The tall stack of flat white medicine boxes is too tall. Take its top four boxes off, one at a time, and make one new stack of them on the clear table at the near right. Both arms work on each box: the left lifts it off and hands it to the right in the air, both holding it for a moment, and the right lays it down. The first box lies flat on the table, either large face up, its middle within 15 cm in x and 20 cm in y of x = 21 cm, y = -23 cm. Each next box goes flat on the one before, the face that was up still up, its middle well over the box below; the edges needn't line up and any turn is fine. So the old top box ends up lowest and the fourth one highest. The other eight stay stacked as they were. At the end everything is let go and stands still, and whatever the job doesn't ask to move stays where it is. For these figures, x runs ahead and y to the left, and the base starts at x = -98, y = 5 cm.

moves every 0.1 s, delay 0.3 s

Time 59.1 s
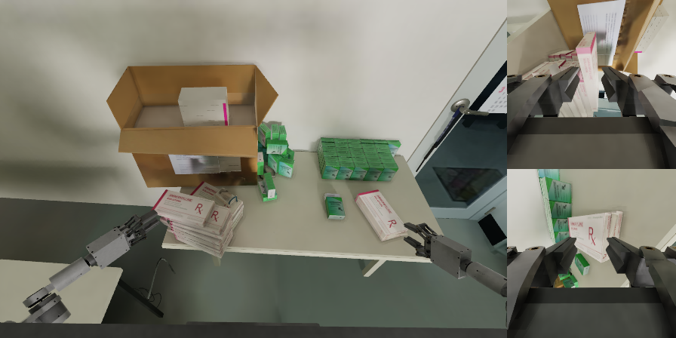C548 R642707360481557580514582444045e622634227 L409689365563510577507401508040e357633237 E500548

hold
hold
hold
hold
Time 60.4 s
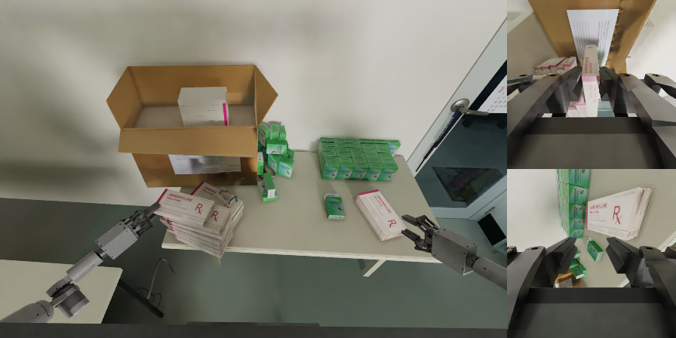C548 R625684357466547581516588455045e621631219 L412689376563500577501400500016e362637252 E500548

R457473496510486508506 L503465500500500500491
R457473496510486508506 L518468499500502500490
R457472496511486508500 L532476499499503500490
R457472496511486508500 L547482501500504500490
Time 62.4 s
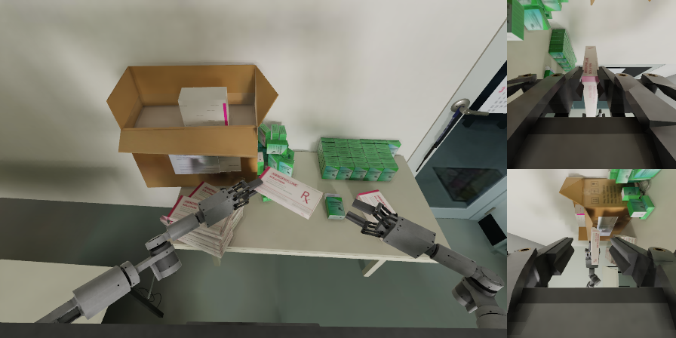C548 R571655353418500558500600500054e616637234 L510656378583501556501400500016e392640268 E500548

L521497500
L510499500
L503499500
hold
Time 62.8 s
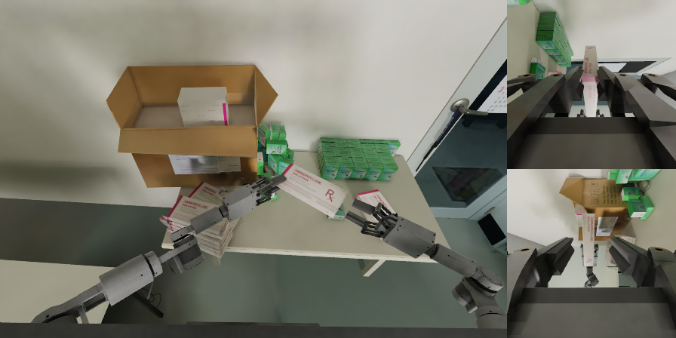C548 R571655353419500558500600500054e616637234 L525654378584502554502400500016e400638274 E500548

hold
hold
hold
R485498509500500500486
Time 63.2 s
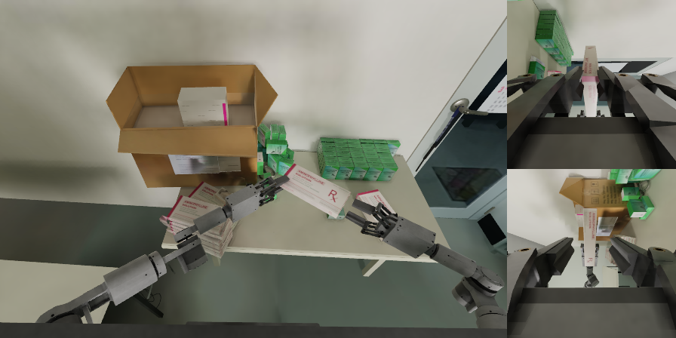C548 R571655353418500558500600500054e615637235 L525654378584501554502400500016e402638274 E500548

R470496518500500500486
R474497516500500500480
R484499510500500500492
R493500505500500500472
R499500501500500500477
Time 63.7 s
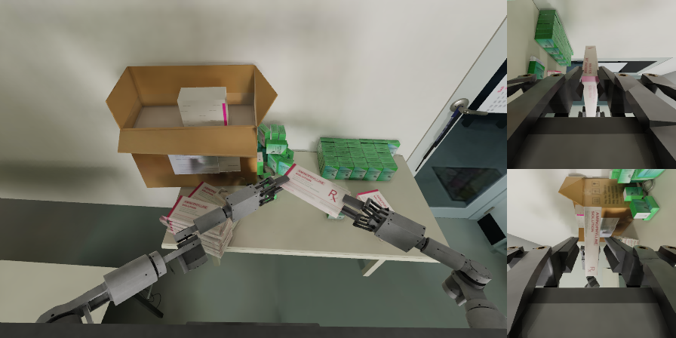C548 R564655354418500557500600500033e616639233 L527655373584501555502400500016e405639268 E500548

R500500500500500500488
R500500500500500500491
R500500500500500501492
R500500500499500500492
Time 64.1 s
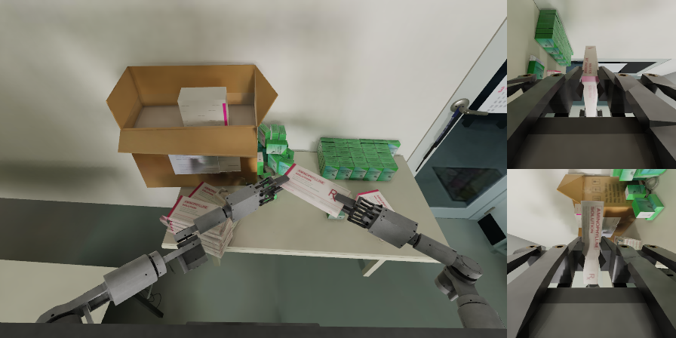C548 R562654359419500558501600500016e611638238 L525654378584501554501400501016e402638274 E500548

hold
hold
hold
hold
L500500500501500500523
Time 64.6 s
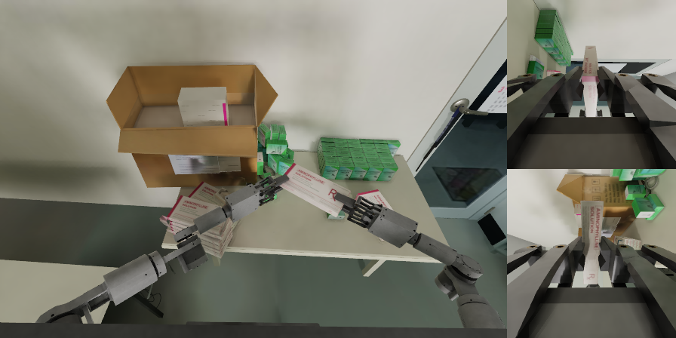C548 R562653360419501558500600500016e611638238 L525654378584501554500400501016e402638274 E500548

L500500500500500500523
L500500500499500499518
hold
hold
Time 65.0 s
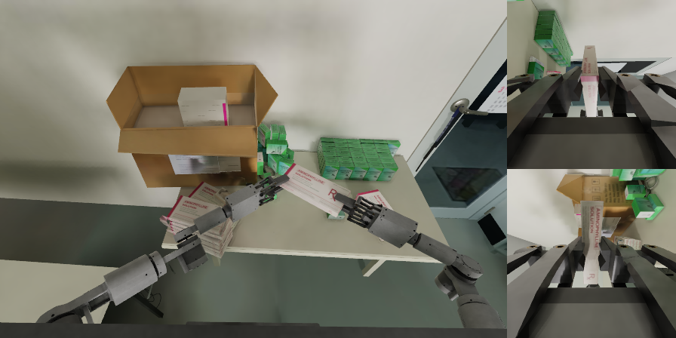C548 R562654360419501559501600499016e611638238 L526653378584500554500400500036e402638274 E500548

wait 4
R517502491
R534504482
R545512492498507499490 L493498495500500500505
R549518505495513497490 L485495490500500500505
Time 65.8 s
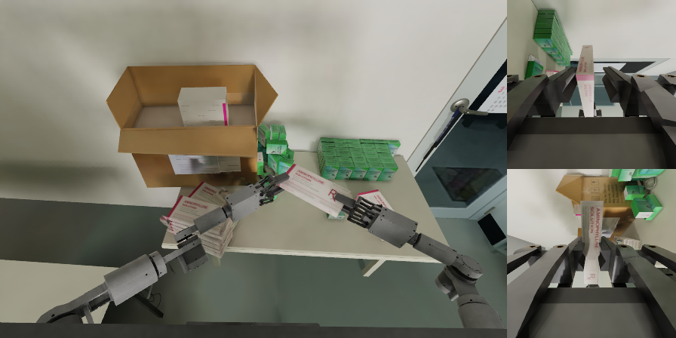C548 R566654357418501558500600499016e613637236 L525653378584500554500400500037e401638273 E500548

R551523512494516496490 L483496489500500500508
R553527517494517495490 L483497489500500501506
R553528518493517495490 L482496489500500501508e474502494
R553527519493517495490 L482496489500500500506
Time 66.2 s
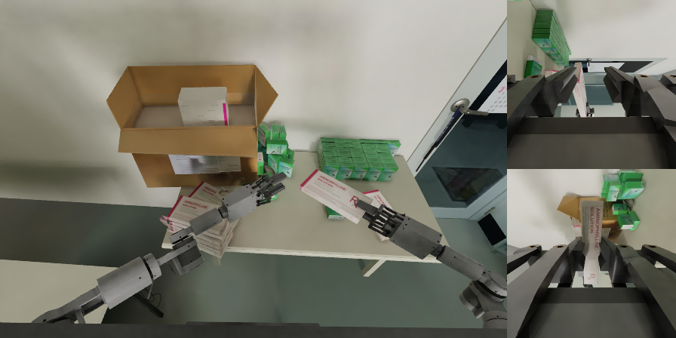C548 R585661358429508570504600493016e616636231 L521650375584499554499400500042e397639271 E500548

R553527519494518495490 L482496489499500499508
R553527519494518495490 L483497489500500500506
R550528516494517496490 L490499493
R546528515494517496490 L497501498
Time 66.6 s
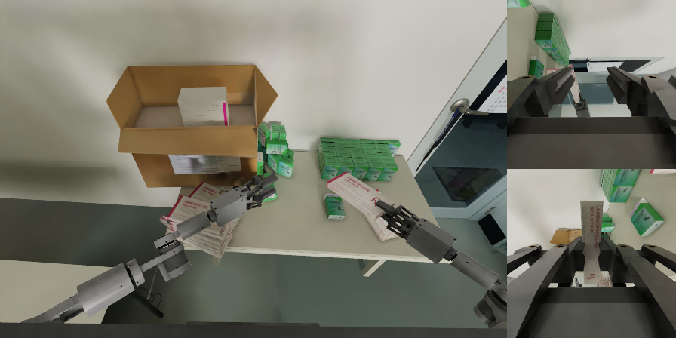C548 R611675366454522586508598480016e613636229 L513647369585499553500400499051e388640268 E500548

R539530512495512497490
R534531509497507498490
R528532505499504499490
R523532503
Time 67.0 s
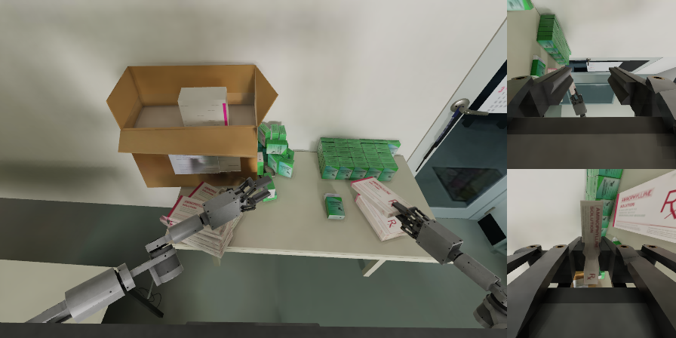C548 R628686371473530591507595471016e612636232 L511647368585499553500400499053e385640266 E500548

R512517502
R503502502
hold
hold
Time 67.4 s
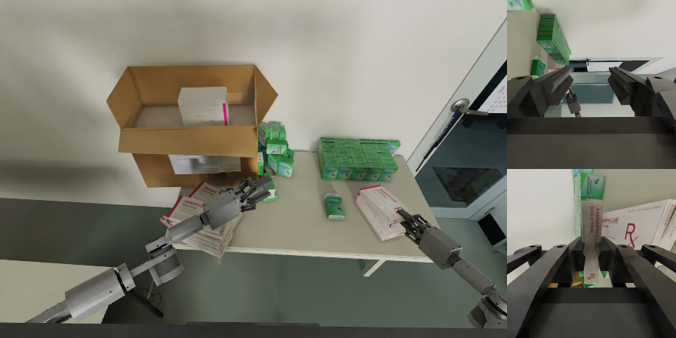C548 R638698372477532592507595469016e614638239 L511647368585499553500400499053e385640266 E500548

hold
R500504500
R500508499
R501508500
R501508500
R500506500498499500515
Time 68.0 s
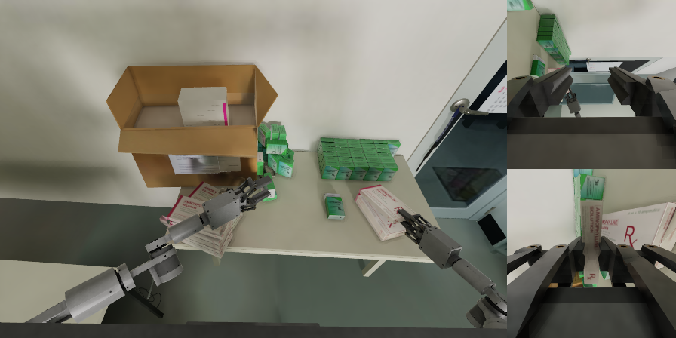C548 R638700372477532592507595469016e615638240 L511647368585499553500400499053e385640266 E500548

R500505501496500499515
R501508502493500497518
R500512500489500497509
R500514500489499496510
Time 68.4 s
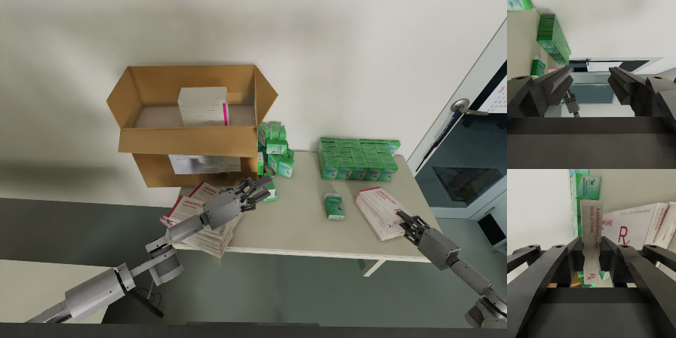C548 R639701373477533591507594467027e616638241 L511647368585499553500400499053e385640266 E500548

R500514500490499495507
R500513500489500496510
R500513500489499496507
R503507495494499497505
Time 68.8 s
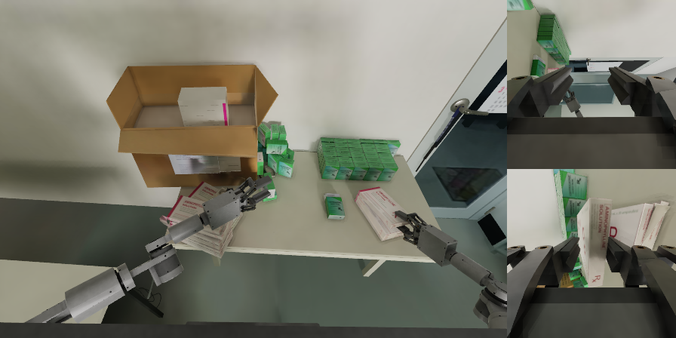C548 R638708373479551584510586450040e620637239 L511647368585499553500400499053e385640266 E500548

R505502489
R504502486
R504501486
R504497484
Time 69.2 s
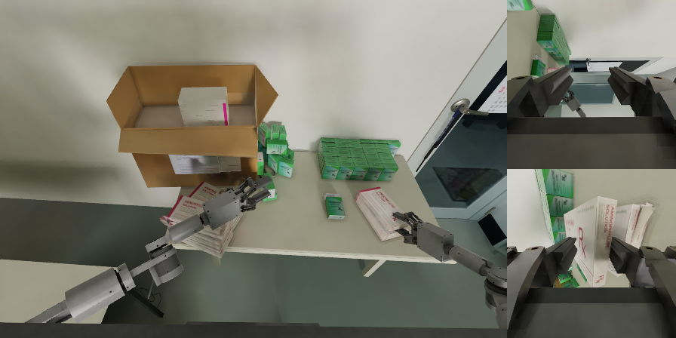C548 R639710371480558579514582444045e624636237 L511647368585499553500400499053e385640266 E500548

R504493483
R505485481
R506479479
R506481482
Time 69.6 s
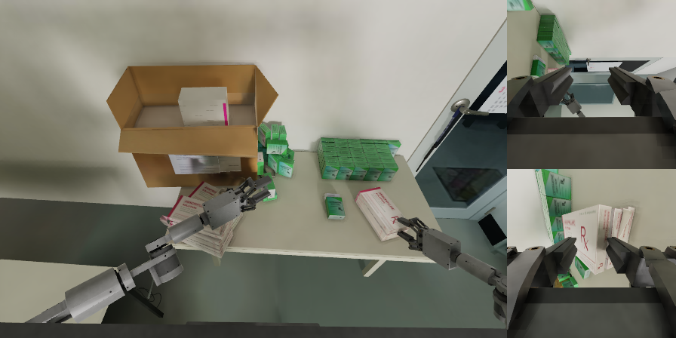C548 R641707364480558579514582444045e624634230 L511647368585499553500400499053e385640266 E500548

R504484486
R503484488
R504485488
R502492493
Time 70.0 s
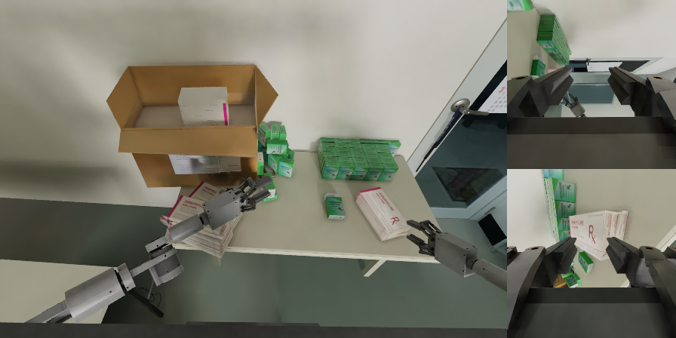C548 R642699358480557579513582444045e626632223 L511647368585499553500400499053e385640266 E500548

R501499497
hold
hold
hold
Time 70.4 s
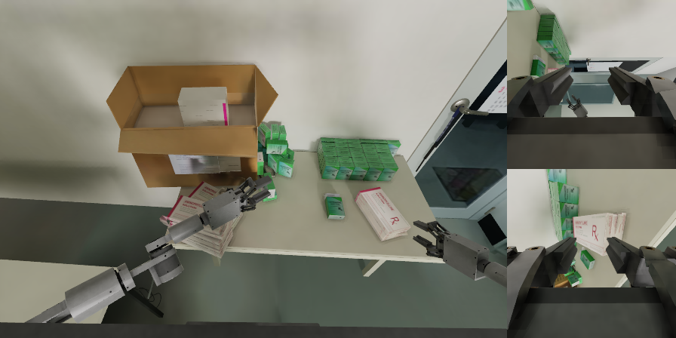C548 R643695355480558579514582444045e627630219 L511647368585499553500400499053e385640266 E500549

hold
hold
hold
hold
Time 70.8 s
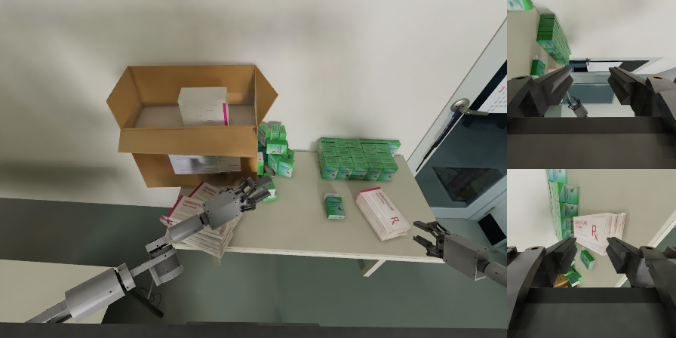C548 R643695355480558579514582444045e627630219 L511647368585499553500400499053e385640266 E500548

hold
hold
hold
hold
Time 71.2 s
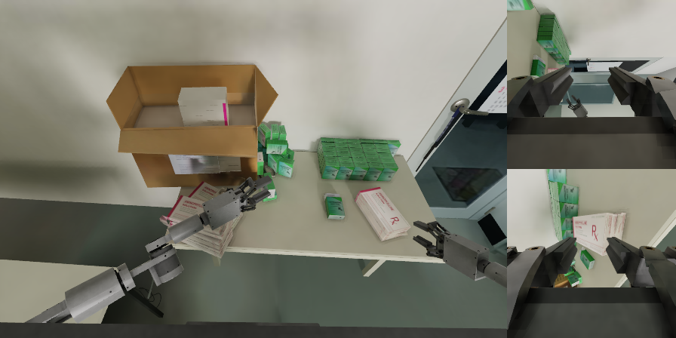C548 R643695355480558579514582444045e627630219 L511647368585499553500400499053e385640266 E500548

hold
